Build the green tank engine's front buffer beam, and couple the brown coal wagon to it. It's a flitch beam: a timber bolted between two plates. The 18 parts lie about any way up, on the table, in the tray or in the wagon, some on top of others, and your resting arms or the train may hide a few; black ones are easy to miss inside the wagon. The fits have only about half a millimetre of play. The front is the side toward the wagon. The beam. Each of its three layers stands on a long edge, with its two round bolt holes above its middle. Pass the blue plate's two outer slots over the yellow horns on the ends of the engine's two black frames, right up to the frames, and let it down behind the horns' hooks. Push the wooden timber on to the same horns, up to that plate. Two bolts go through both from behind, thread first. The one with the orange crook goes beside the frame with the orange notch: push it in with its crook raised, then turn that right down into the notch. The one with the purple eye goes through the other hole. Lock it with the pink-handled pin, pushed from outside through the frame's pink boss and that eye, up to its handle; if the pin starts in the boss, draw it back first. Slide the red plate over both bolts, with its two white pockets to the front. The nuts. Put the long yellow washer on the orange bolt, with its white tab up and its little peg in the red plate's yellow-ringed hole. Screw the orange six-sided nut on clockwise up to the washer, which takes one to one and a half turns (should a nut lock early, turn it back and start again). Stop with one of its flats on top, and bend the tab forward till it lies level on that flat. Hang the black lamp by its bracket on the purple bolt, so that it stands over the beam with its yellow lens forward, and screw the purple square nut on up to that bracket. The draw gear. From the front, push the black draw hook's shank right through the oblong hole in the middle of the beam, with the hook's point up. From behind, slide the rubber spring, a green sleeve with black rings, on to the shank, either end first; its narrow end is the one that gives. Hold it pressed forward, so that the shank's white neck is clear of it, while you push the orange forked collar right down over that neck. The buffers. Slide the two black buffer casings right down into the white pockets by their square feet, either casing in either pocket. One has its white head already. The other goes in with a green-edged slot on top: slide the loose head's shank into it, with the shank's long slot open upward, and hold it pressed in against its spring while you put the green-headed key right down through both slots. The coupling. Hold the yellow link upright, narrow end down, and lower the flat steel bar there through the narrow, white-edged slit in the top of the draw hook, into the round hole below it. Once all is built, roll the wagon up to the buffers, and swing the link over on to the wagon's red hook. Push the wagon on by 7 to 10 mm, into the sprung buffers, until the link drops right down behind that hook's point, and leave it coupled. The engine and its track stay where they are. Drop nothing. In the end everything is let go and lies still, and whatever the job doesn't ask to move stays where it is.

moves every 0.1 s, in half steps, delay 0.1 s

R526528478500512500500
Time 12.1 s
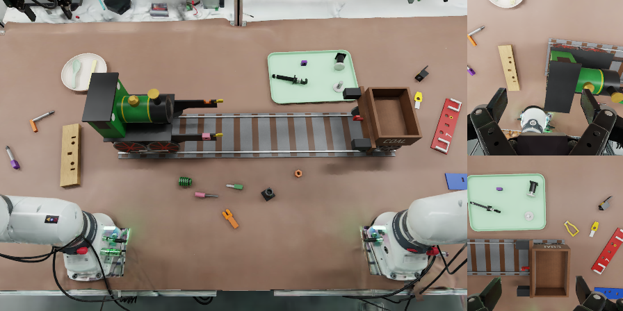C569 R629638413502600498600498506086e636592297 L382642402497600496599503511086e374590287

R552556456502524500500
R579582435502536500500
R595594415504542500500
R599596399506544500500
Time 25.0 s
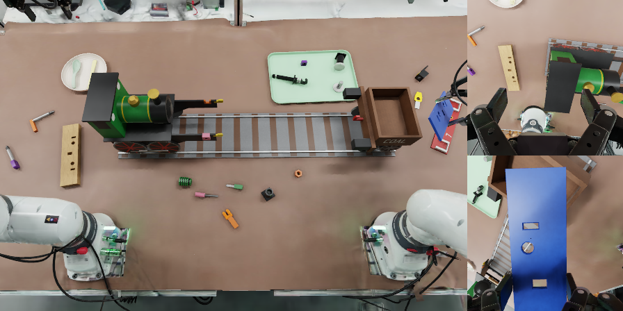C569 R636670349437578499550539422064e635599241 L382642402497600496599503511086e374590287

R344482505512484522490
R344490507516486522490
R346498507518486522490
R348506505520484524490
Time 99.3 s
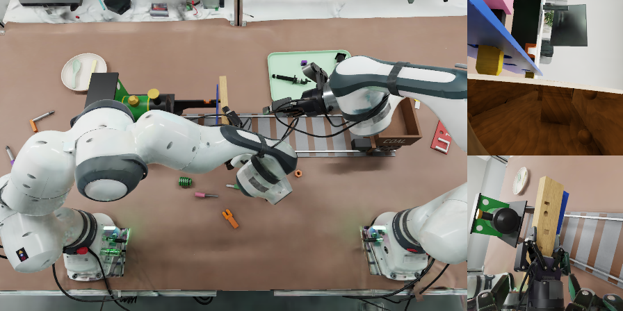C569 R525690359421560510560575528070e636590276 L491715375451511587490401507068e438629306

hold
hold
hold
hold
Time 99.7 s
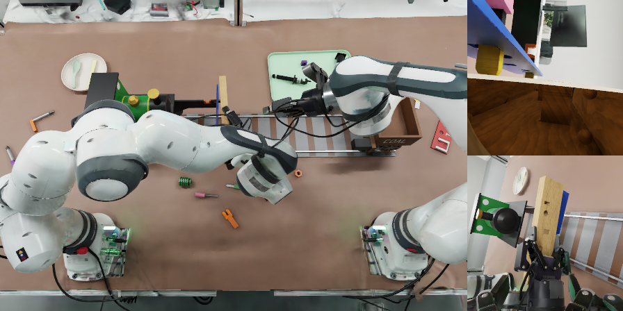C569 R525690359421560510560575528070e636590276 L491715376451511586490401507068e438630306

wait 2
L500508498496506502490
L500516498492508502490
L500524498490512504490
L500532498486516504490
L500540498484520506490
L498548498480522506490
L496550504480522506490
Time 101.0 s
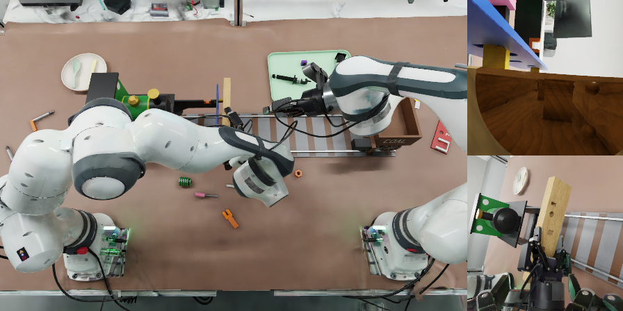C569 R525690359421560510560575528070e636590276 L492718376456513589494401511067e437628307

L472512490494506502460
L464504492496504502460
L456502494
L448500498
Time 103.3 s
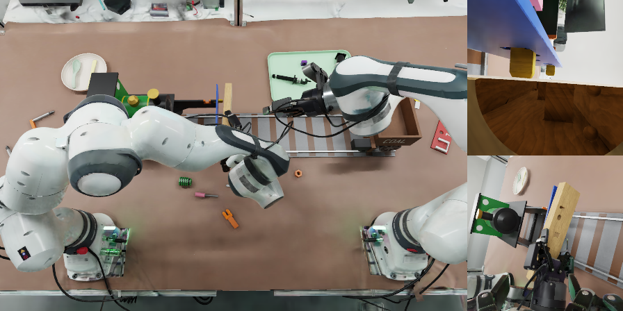C569 R525690359421560510560575528070e636590276 L493723375461519590493402518066e435627308

L492488504
L490482502
L482484502
L476484502
L468486502
L460486502
L452488502
L444488499
L436488499
L428490499
L422490499
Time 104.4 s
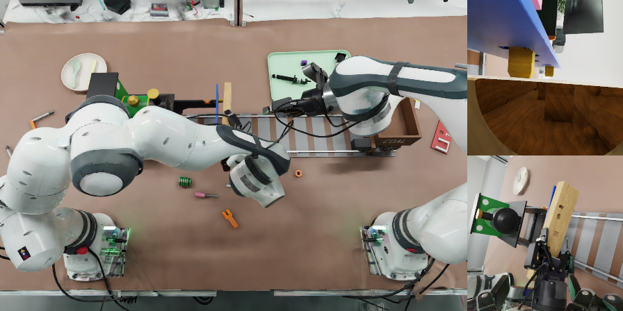C569 R525690359421560510560575528070e636590276 L493723376460518590493402517066e436628308

L416490499
L412490499
L406492499504498506490
L400492501504498506490
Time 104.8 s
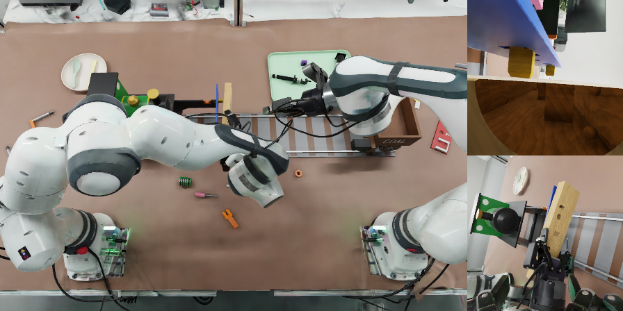C569 R525690359421560510560575528070e636590276 L493723376461520590491402518066e435626308

L398492501504496506490
L400492501504496506490
L404494503504496506490
L408494503504496506490
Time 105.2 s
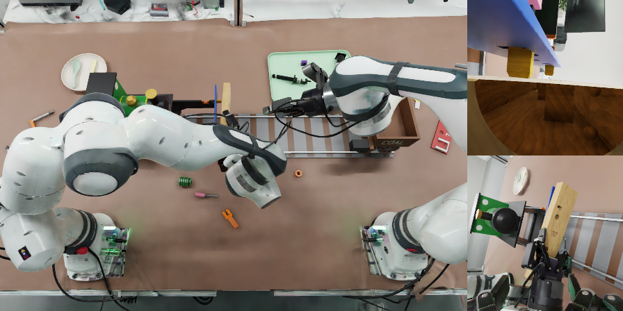C569 R525690359421560510560575528070e636590276 L491723375462519590491402518066e434625308

L410494503504496506490
L412496503504496506490
L412496503502496506490
L412496503502496506490
L412496503502496506490
L426496503502496506490
L440496503502496504490
L454496504
L468496502
L482496502502498502490
L496496502
L506500502
L516504500
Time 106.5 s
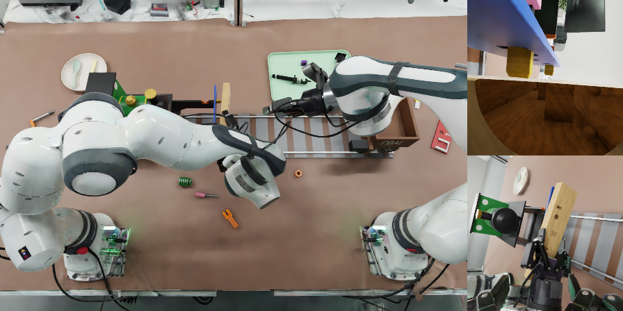C569 R525690359421560510560575528070e636590276 L491723375462519590491402517066e434625308

L516514502506496502490
L514524500510494504490
L510530500512494504490
L510534500514494504490
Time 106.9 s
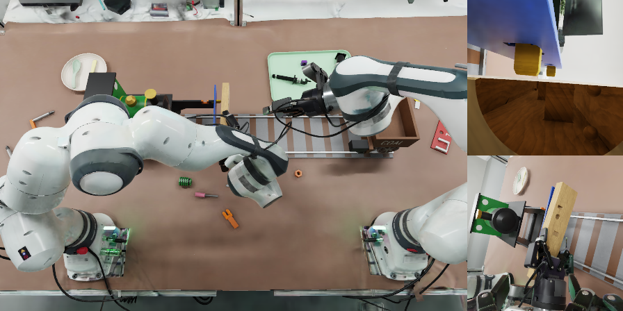C569 R525690359421560510560575528070e636590276 L491724376459518590492402516066e435628309

L512524502512496502490
L514510502510500500490
L514498502508502498490
L514488502506502496490
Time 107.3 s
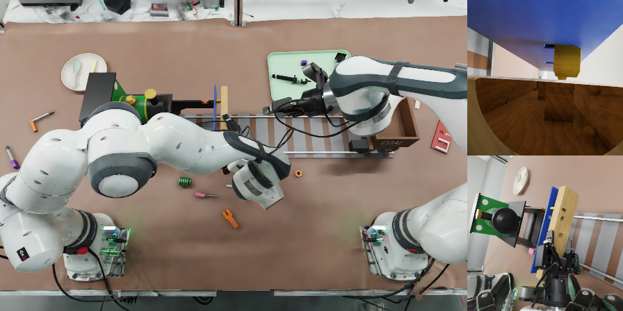C569 R525690359421560510560575528070e636590276 L490730375455513588495401512066e440635309

L514484502506504496490
L514484502506504496490
L512486502506504496490
L510488502506504498490
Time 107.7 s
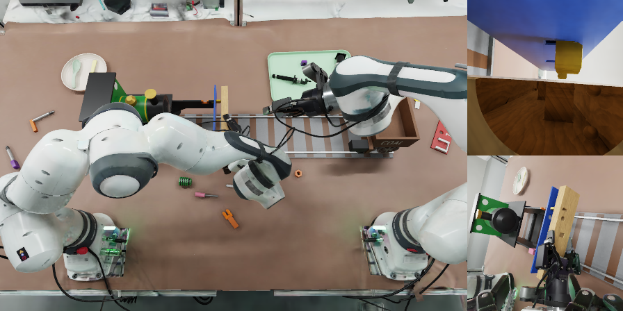C569 R525690359421560510560575528070e636590276 L491729376455513588494401512066e440635309

L510488500506504498490
L506488500506504498490
L502488500506504498490
L504488500506506496490
L504488500506506496490
L504488500506506496490
L504488500506506498490
L504488500506506498490
L504488498504506498490
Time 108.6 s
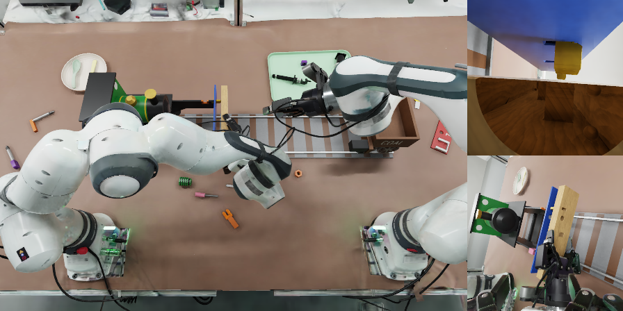C569 R525690359421560510560575528070e636590276 L490729376455512588494401511066e440635309

L504490498504506498490
L504490500504504498490
L502490500
L502490500
L502486500504506498490
L502482498506510498490
L502482498506510498490
L502482500506510498490
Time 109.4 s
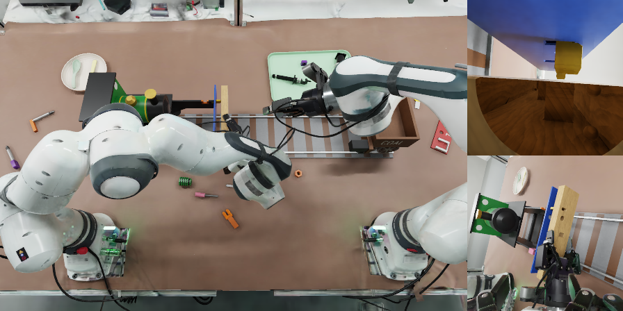C569 R525690359421560510560575528070e636590276 L491729376455512589493401510066e440635309

L504482500506508500490
L504480502506508500490
L504480502506508500490
L504480502504508500490
L504480502504508500490
L504480502504508500490
L504480502504508500490
L504480502504508500490
L504482502504508500490
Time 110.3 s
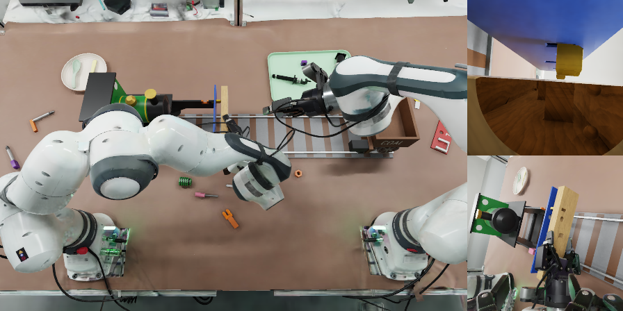C569 R525690359421560510560575528070e636590276 L491729375456511589493401509066e440635308

L502488502502506498490
L502496502
hold
L504506504
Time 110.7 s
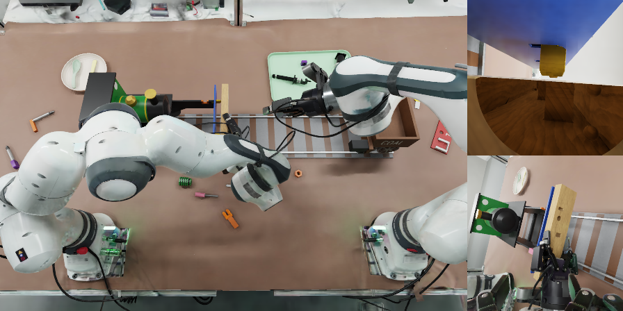C569 R525690359421560510560575528070e636590276 L491726375457510590494400508066e440633307

L504508504
L504508502
L504508502
L504508502
L504508502
L504508502
L504506504
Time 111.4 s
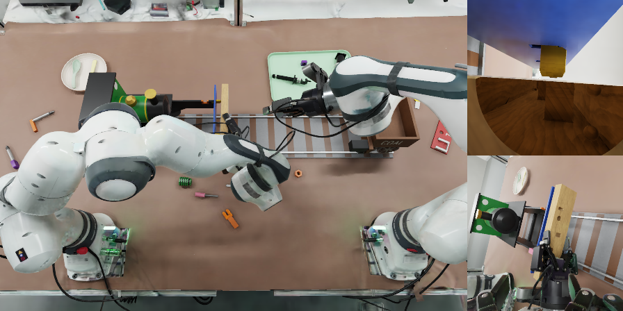C569 R525690359421560510560575528070e636590276 L491727375458510590493401508066e440633307

L502502504
hold
hold
hold
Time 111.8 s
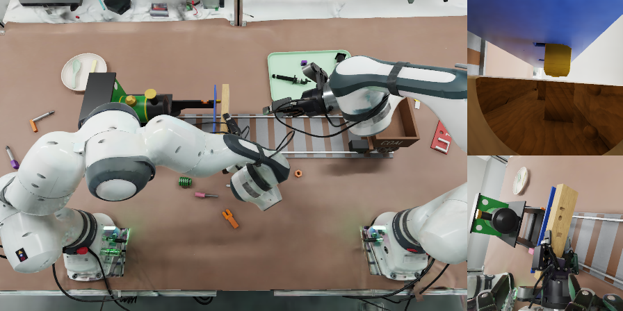C569 R525690359421560510560575528070e636590276 L491727376458510590493401508066e440633307

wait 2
L494502500
L488506500500498502490
L484508500
L484508500
L488506500
L492504500
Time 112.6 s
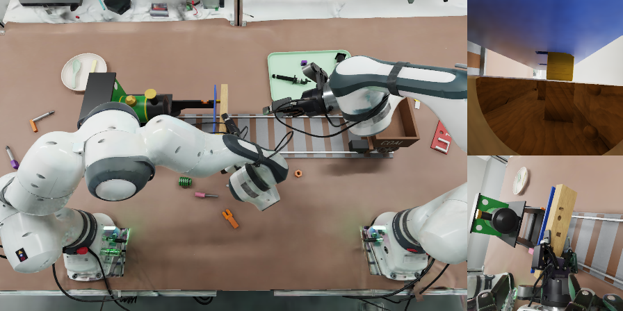C569 R525690359421560510560575528070e636590276 L489728376458510590494401508066e440633307

L494502500
L494502500
L494502500
L496502500
L496502500
L496502500
L496502500
L496502500
L496502500
L496502500
L496502500
L496502500
L496502500
L496502500
L496502500
L496502500
L496502500
L496502500
L490502500
L484502500
L484502500
L478500500
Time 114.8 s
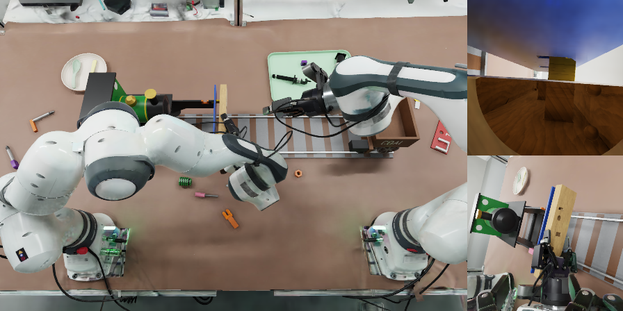C569 R525690359421560510560575528070e636590276 L489728376458510590494401508066e439633307

L474500500
L474500500
L474500500
L476500500
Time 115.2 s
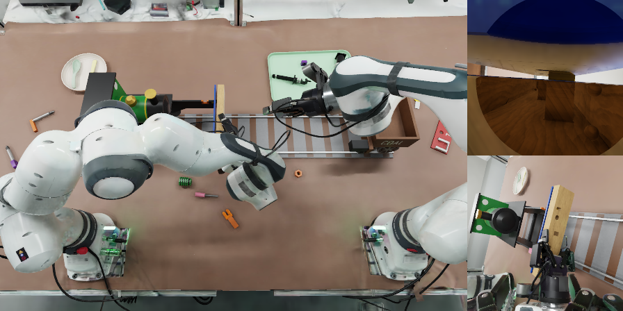C569 R525690359421560510560575528070e636590276 L487728376457510590494401508066e439632308

L482500500
L482500500
L476498500
L474498500
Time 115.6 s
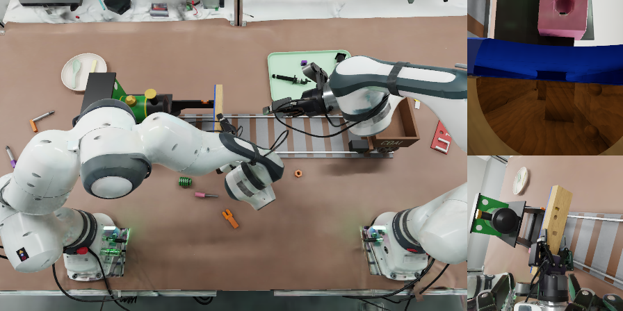C569 R525690359421560510560575528070e636590276 L485728376457510590493401508066e438631308

L474498500
L500500500500500500490
hold
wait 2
L500500500500500500520
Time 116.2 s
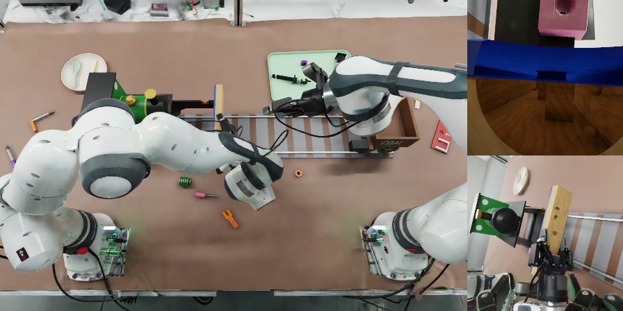C569 R525690359421560510560575528070e636590276 L485728376458511590492401509066e438631308

L500500500500500500520
L500500500500500500520
L500500500500500500515
L504502496
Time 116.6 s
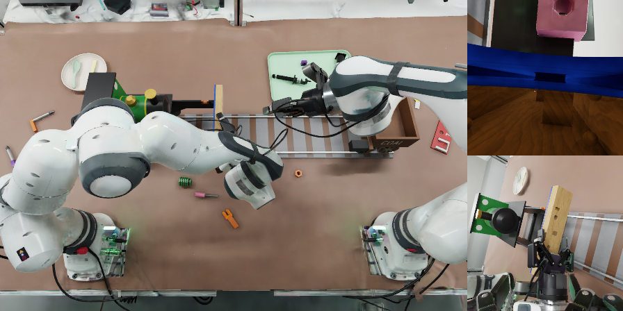C569 R525690359421560510560575528070e636590276 L485728377457511590492401508084e438631308

L506502492
L506504490
L506504490
L506504490
L506504490
L506504490
L506502492
L516500474
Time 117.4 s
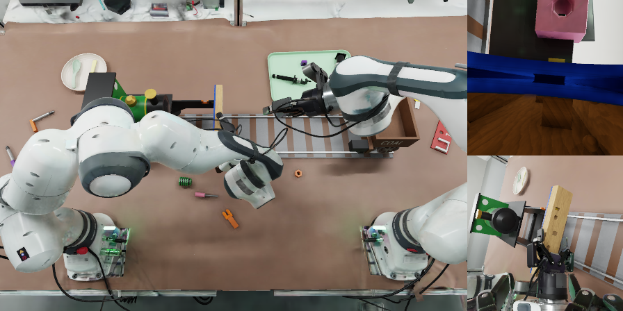C569 R525690359421560510560575528070e636590276 L484728377457511590492401508085e437630308

L524496456
L533494438
L537490430
L530492450
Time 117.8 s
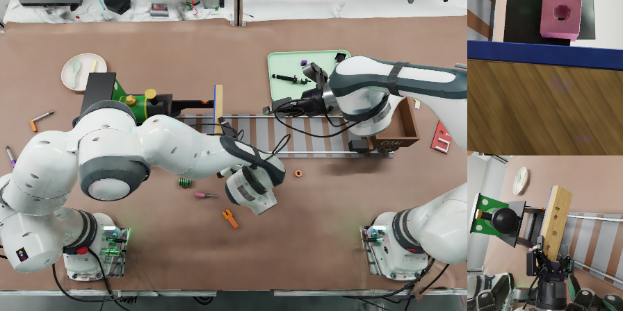C569 R525690359421560510560575528070e636590276 L487728370458512590492401509085e438630306

L522496474
L512500496
L506504506
L506506508
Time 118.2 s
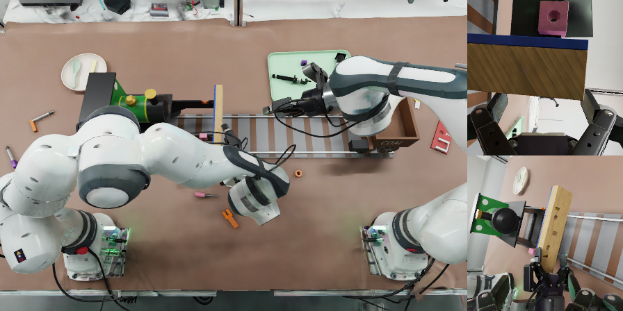C569 R525690359421560510560575528070e636590276 L490726365459511591492401509085e440630303

L504508508
L504508508
L504508506
L504508506
L504484506
L504458506
L504436506
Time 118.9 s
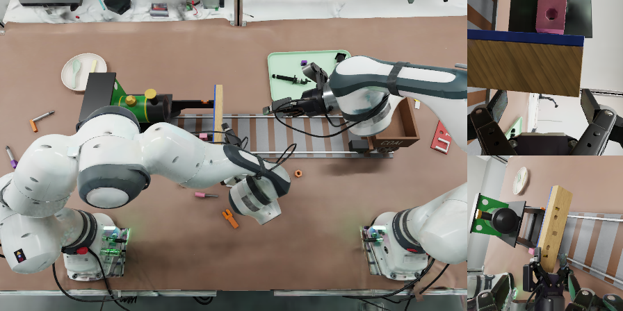C569 R525690359421560510560575528070e636590276 L490725365459511590492401508085e439630303

L504418506
L502408504
L500406502
L494410500496502506500
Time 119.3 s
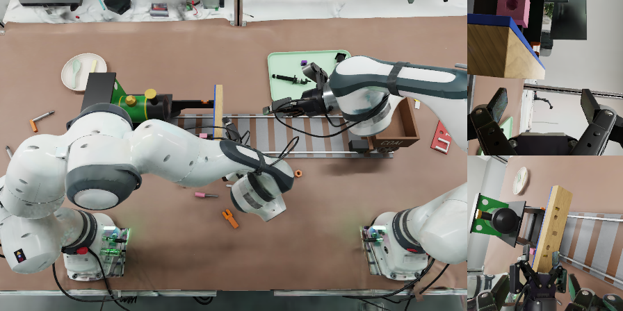C569 R525690359421560510560575528070e636590276 L491714366457510590490401507085e437625302

L490414500496502506500
L488416500496502506500
L488416500496502506500
L490414502496502506500
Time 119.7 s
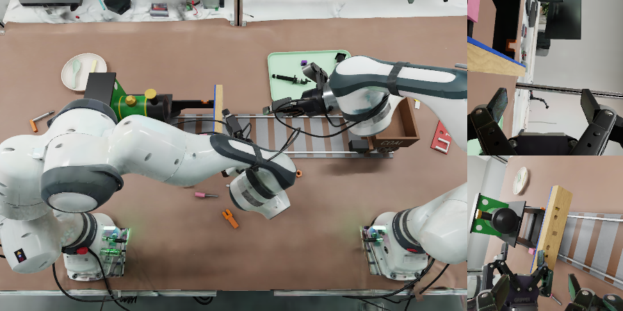C569 R525690359421560510560575528070e636590276 L491701366457511590490401507085e432618299

L490414502
L492440502
L492466500
L492488500
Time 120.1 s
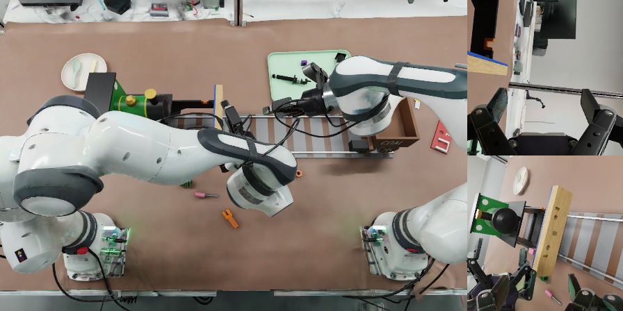C569 R525690359421560510560575528070e636590276 L491691366457511590491401507085e427613297

L492502502
L494504502
L496502504
L498500504
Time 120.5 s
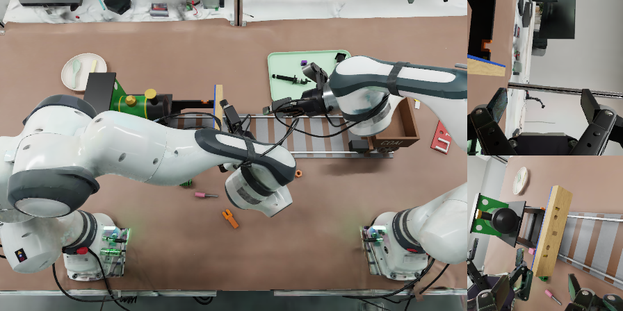C569 R525690359421560510560575528070e636590276 L490689365457511590491401508085e426612297

L498500504
L498500504
L496500506498500502500e496498504
L488496512500496496500e492496504
L474490524502490490500e488492506
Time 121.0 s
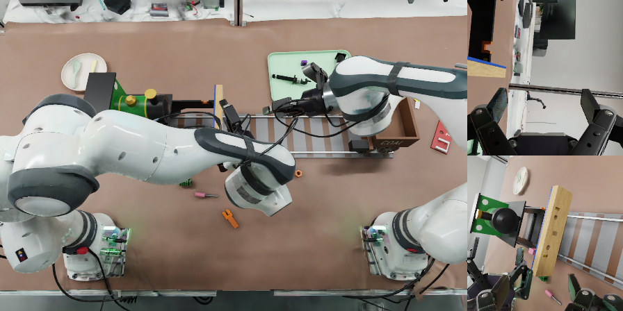C569 R525690359421560510560575528070e636590276 L490689366457511590492401508085e426611298

L456484536504484482500e480488510
L438480547506476472500e472482512
L419474557510468464500e466478514
L401470565514462456500e458474514
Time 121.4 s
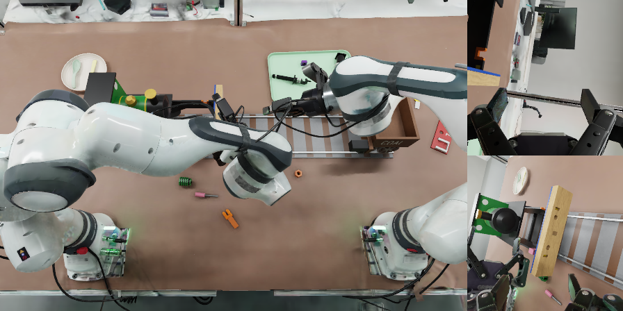C569 R525690359421560510560575528070e636590276 L485688370452512587486401507085e424611299

L387468571518456450500e452472514
L373466573522450446500e448468512
L361466571527444442500e442468509
L353466567531438438500e436466507
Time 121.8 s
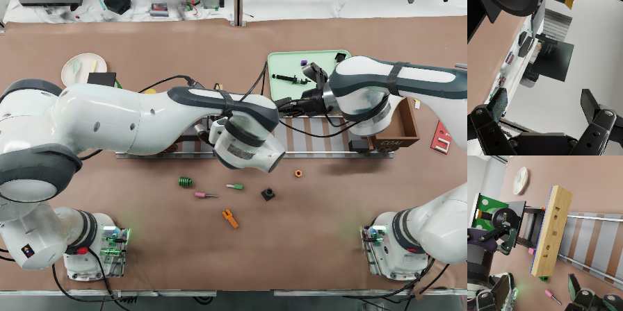C569 R525690359421560510560575528070e636590276 L466683381434519573463408491085e416606302

L345464561537434434500e432464503
L339464555541428434500e428464499
L336462545547424434500e424464493
L332462534553418434500e424464487
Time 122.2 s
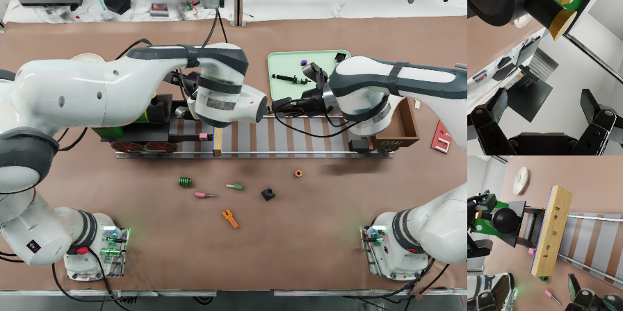C569 R525690359421560510560575528070e636590276 L445678389421529554447423464085e408602304

L334464524557414437500e422466481
L336464515561410439500e424468473
L342464505565404441500e426468467
L348464497569400445500e428472459
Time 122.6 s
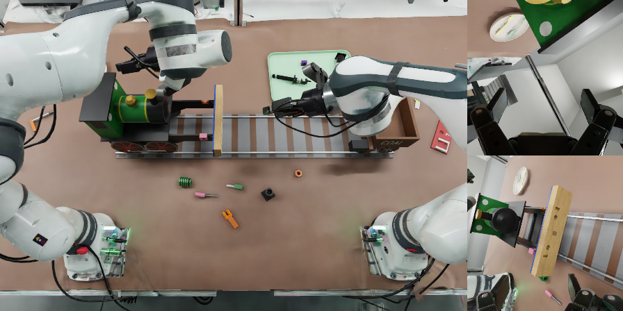C569 R525690359421560510560575528070e636590276 L415671393414547521457459419085e395597302

L356462489570396449500e432474453
L364462483570394453500e436476447
L374460479570392457500e441478441
L382458475568390459500e447482438
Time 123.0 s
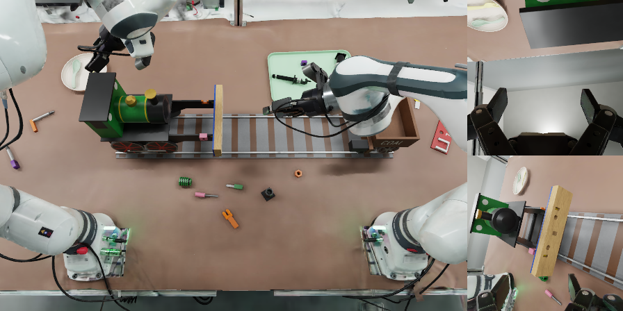C569 R525690359421560510560575528070e636590276 L392665391424565495503496400085e385593296

L392458473566388463500e455484434
L402456473564388467500e461488432
L410454473562388469500e469490432
L418452475558390471500e475494430
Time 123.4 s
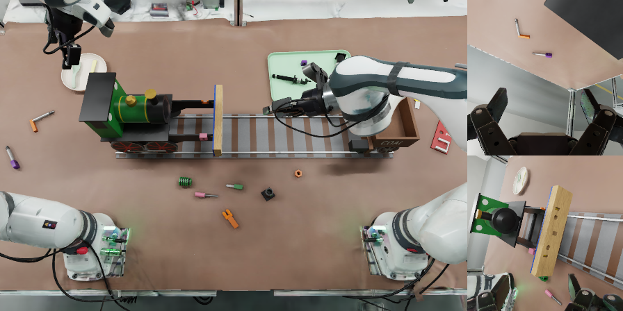C569 R525690359421560510560575528070e636590276 L375658386446582481558519421085e378591287

L426450477554392472500e481496432
L430448477550396474500e487498432
L438448479546400476500e493500436
L444448483544404476500e497502438
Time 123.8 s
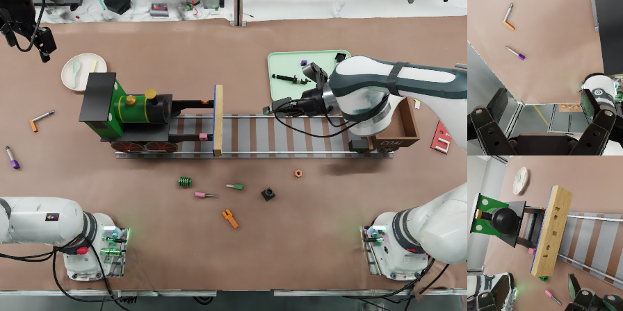C569 R525690359421560510560575528070e636590276 L363650381469593480592523469085e376590277

L450448486540410478500e501504442
L454450488536418480500e502504448
L458454488530426480500e504506452
L464460490528434482500e506506458
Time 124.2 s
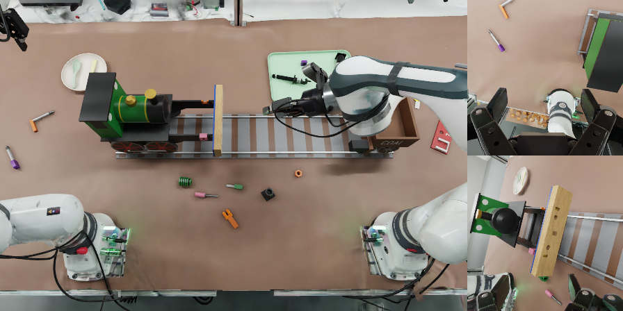C569 R525690359421560510560575528070e636590276 L355642378487598488598515515085e376590269

L468464494524442484500e506506464
L474470496520452486500e504504472
L480478500516462488500e502504478
L486486504512472492500e500502486
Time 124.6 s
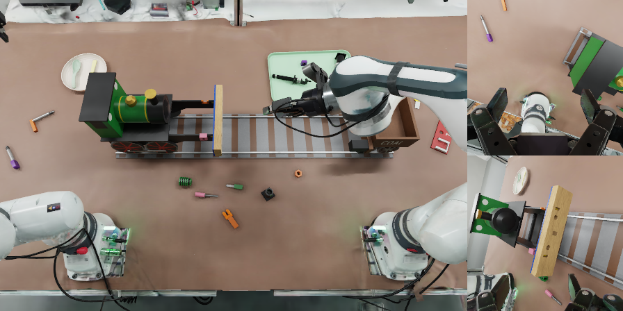C569 R525690359421560510560575528070e636590276 L351636375496600496591505542085e377591264

L490494506508482494500e498502492
L494498508506488496500
L494500510504492496500
L494500510504492498500
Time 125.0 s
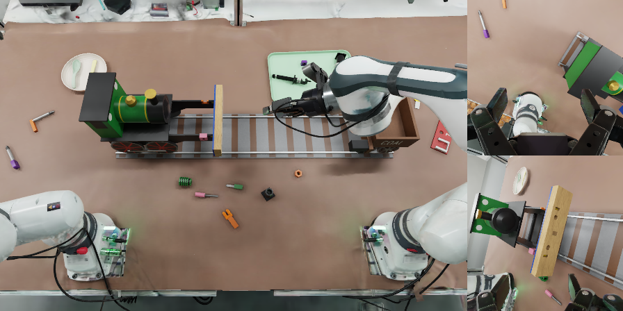C569 R525690359421560510560575528070e636590276 L350635374498600498588502548085e378591262

L494500510504494498500
L494500510504494498500
L494500510504494498500
L494500510504494498500
L494500510504494498500
L494500508504494498500
L496500506
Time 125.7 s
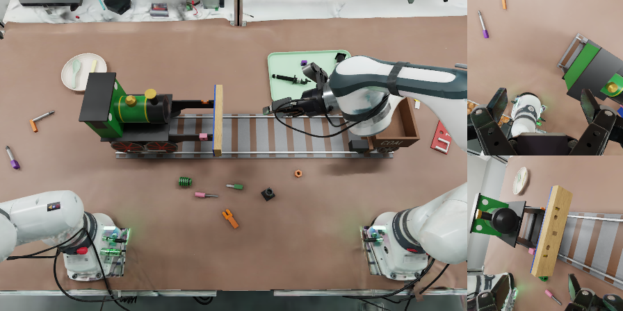C569 R525690359421560510560575528070e636590276 L350635375499600499587502549085e378591262

hold
hold
hold
hold
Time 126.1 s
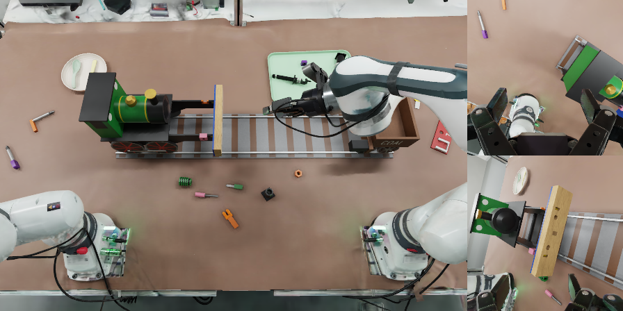C569 R525690359421560510560575528070e636590276 L349635376499600500586501551085e378591262

hold
L480538502500500498460
L460578504500500500460
L442614503500502500460
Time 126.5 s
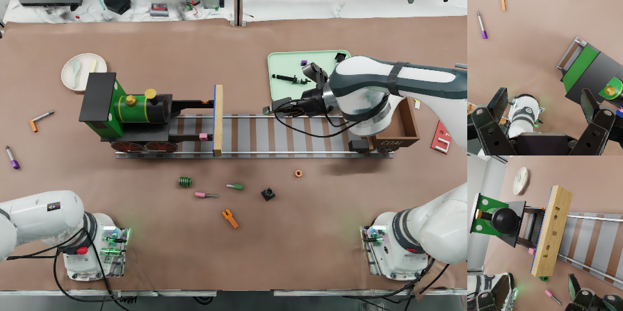C569 R525690359421560510560575528070e636590276 L349635376499600501586500551085e378591262

L432632501500504500471
L428636497500506502487
L424632495498506504500
L422630497498506506500
